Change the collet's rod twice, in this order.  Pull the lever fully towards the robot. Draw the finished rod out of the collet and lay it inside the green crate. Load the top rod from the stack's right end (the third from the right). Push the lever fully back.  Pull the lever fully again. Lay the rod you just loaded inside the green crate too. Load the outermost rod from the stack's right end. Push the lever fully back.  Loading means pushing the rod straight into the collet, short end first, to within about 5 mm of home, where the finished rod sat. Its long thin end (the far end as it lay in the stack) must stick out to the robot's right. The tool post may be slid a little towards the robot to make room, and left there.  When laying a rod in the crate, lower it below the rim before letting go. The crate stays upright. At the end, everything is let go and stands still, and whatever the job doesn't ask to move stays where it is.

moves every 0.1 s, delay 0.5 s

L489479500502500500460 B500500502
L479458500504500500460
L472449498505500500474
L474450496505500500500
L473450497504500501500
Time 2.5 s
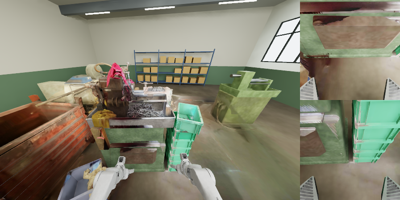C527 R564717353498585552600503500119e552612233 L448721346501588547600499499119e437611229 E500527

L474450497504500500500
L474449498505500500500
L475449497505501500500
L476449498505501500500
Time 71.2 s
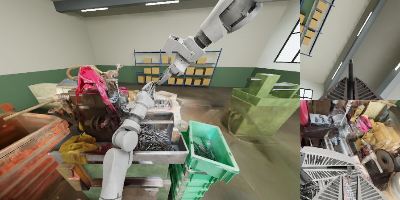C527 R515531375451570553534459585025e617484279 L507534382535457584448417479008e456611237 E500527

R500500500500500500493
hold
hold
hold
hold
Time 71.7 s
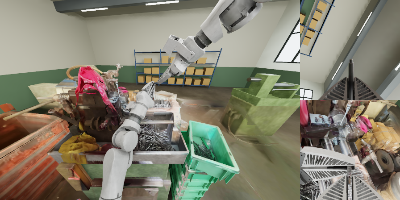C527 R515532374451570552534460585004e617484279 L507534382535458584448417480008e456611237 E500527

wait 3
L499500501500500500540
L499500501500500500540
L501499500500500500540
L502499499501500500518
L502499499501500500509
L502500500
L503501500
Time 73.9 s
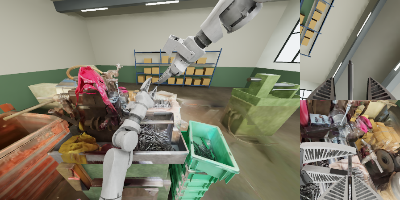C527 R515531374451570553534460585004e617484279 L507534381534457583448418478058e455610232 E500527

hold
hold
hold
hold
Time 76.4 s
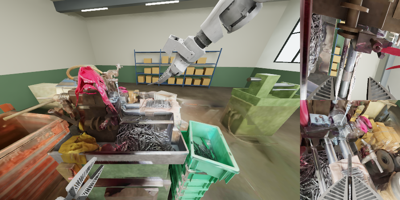C527 R515531374451570553534460585004e617484279 L440611310528492596479402498058e423555171 E500527

hold
hold
R498502505501500499497e498500503
R494508518503499497497e492500513
R485516535507497494497e484502526
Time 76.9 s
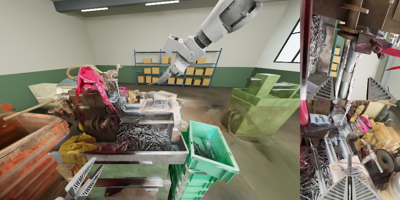C527 R515531374451570553534460585004e616484280 L440611310528492596479402498058e423555171 E500527

R472526546509495493497e475506539
R456536549509492492497e468512548
R440545546510489493497e461521554
R425552536509486495497e458531555
R416556521508484497497e457539551
R414554508507484500497e458543544
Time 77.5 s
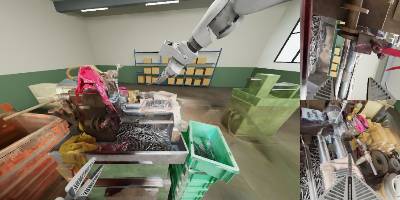C527 R510535387455568558528449581004e611486288 L440611310528492596479402498058e423555171 E500527

R419548496505486502497e463542534
R434537490503489503497e470535524
R457524490501493502497e481524514
R481511495500497501497e491512506
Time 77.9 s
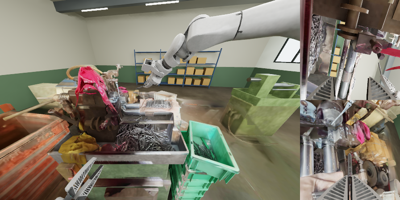C527 R484551404450562560510435575004e597495306 L440611310528492596479402498058e423555171 E500527

R494503499
R498500500
R498499500
R498499500
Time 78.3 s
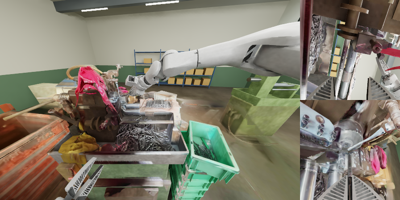C527 R459564402440558555500431572004e586507317 L440611310528492596479402498058e423555171 E500527

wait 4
R496499501
R492498502500499501497
R494499501
R495502500
R494503501
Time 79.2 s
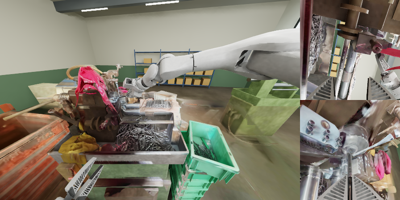C527 R457565402439557555500430572004e584509318 L440611310528492596479402498058e423555171 E500527

R494502501
R495502500
R496502500
R497502499
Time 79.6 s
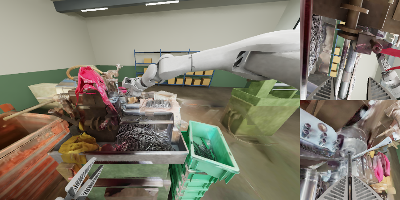C527 R455565403438557555500430572004e583510319 L440611310528492596479402498058e423555171 E500527

R498501499
R498501500
R498501500
R498501500
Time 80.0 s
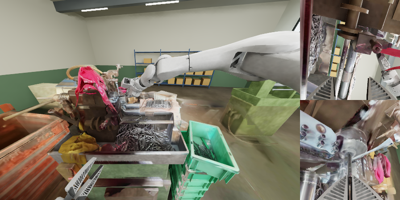C527 R454565404439557555500430572004e581510319 L440611310528492596479402498058e423555171 E500527

R498501500
R498501499
R497501499
R497501499
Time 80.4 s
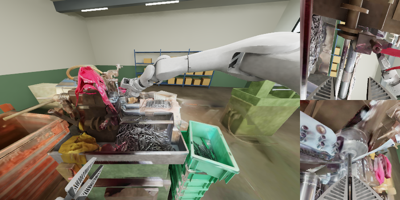C527 R453566404438557555500430572004e581510319 L440611310528492596479402498058e423555171 E500527

R498501499
R498501498
R498501498
R498501498
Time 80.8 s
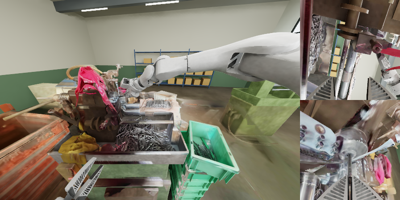C527 R453566404439557555500430572004e580510320 L440611310528492596479402498058e423555171 E500527

R497501499
R497501499
R497501498
R497501498
R497501498
R497501498
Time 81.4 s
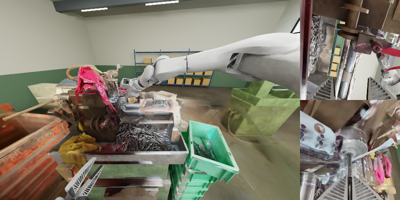C527 R453566405439557555500430572004e580511320 L440611310528492596479402498058e423555171 E500527

R497501497
R497500497
R497499497
R497499497
R497499498
R498499498
R500502501500496504497
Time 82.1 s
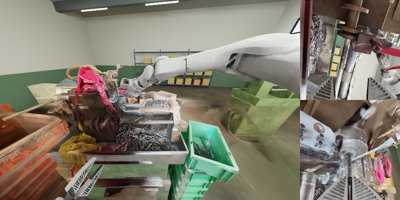C527 R452566405439557555500430572004e579511320 L440611310528492596479402498058e423555171 E500527

R502505504500492508497
R503506504499494507497
R503506504499494507497
R502507505499493507497
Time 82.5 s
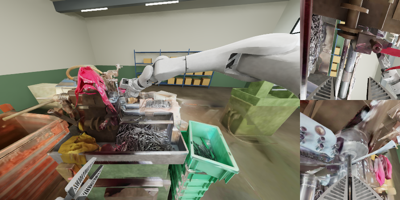C527 R451566404438557555500430572004e580512320 L440611310528492596479402498058e423555171 E500527

R502507505499493508497
R502507505500493507497
R502507505500494506497
R501506505499495506497
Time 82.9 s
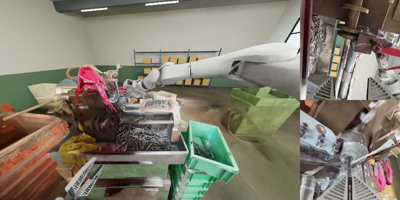C527 R452567405429551549499430571004e586518319 L440611310528492596479402498058e423555171 E500527

R501506505499496505497
R501505504499496504497
R500505503500497504497
R499504503500497503497
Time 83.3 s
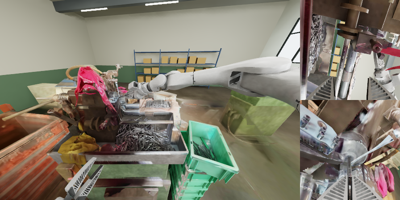C527 R452568407420543541499430571004e589525319 L440611310528492596479402498058e423555171 E500527

R498503502500497503497
R498503502500498503497
R498502501499498503497
R498502501499497503497
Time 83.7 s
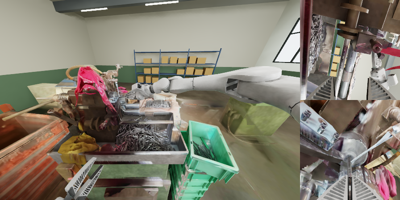C527 R452570409415538536499430571004e589531319 L440611310528492596479402498058e423555171 E500527

R498501501500497503497
R498501501
R497501500
R496500500
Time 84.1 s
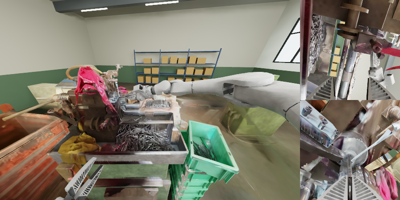C527 R452571410413535534499430572004e588535320 L440611310528492596479402498058e423555171 E500527

R496500500
R496500500
R496500500500499501497
R496500500
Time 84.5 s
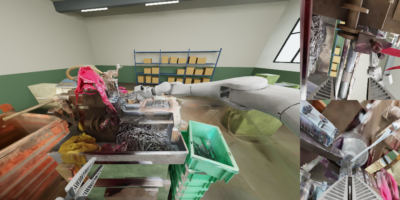C527 R451572410411533531499430571004e587538320 L440611310528492596479402498058e423555171 E500527

R497500499
hold
hold
hold
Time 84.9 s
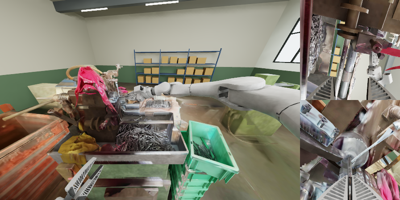C527 R450572411411533531499430571004e586538320 L440611310528492596479402498058e423555171 E500527

R495499499497499501497
R491500500494499501497
R488500499492499501497
R491500499495500500497
R492500499496500501497
R492499499495500502497
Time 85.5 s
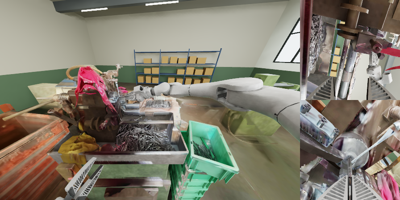C527 R450572411410533530499431572004e584539321 L440611310528492596479402498058e423555171 E500527

R491499500494500502497
R491501499494500502497
R491501499495500502497
R493501499495499502497
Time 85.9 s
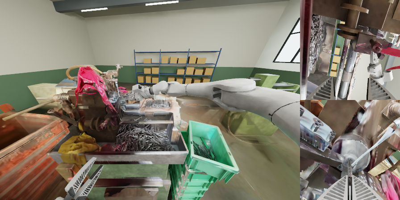C527 R446573411410534527499436577004e580540322 L440611310528492596479402498058e423555171 E500527

R494501500495499502497
R494501500496500502497
R495501499496500501497
R496501500496500501497
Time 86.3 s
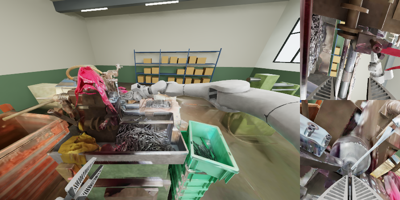C527 R443573411409534525500441581004e576542322 L440611310528492596479402498058e423555171 E500527

R497501500
R497501500
R497500500497500500497
R497501500496500500497
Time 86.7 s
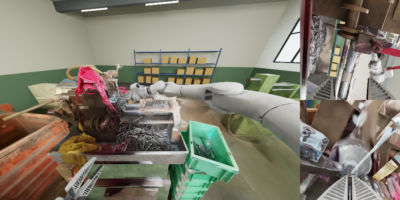C527 R441573411408533522501445584004e573544322 L440611310528492596479402498058e423555171 E500527

R497501500497500500497
R497501500497500500497
R497501500497500500497
R497501500497501500497
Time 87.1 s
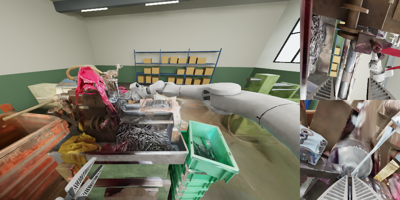C527 R440573411408533521501447585004e571544322 L440611310528492596479402498058e423555171 E500527

R497501500497501501497
R498501500
R498501500497500500497
R497501500497499501497
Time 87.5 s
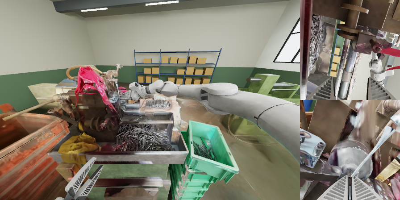C527 R439573411408534520500450587004e569544323 L440611310528492596479402498058e423555171 E500527

R497501499
R498500499
R498499499
R498499499
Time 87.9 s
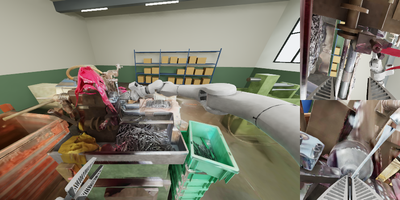C527 R438573411408534520501452588004e567545323 L440611310528492596479402498058e423555171 E500527

R498499499
R499499499
R499499499
R499499499
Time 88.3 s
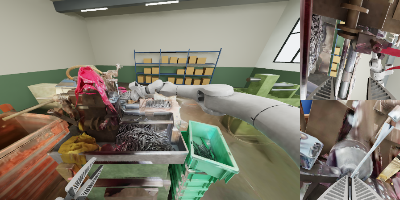C527 R438573411408534519501453588004e566545322 L440611310528492596479402498058e423555171 E500527

R499499499499500501514
R499499499499500501510
R499499499499500501508
R499500499
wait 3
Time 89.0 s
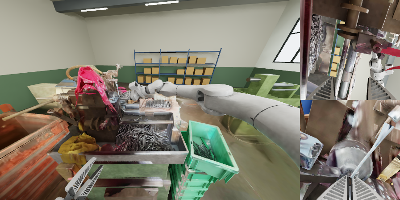C527 R438573411408534519501453588012e565545322 L440611310528492596479402498058e423555171 E500527

hold
R509489493496500498500
R519479488493500496500
R516481492496500496500
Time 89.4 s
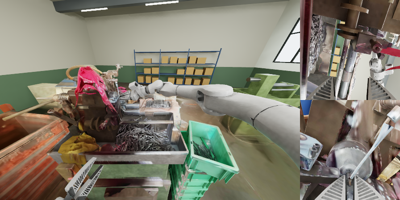C527 R438573411408533519501454589012e567544323 L440611310528492596479402498058e423555171 E500527

R507488498
R504498502
R503500502
R502500503
R502500503
R502500502
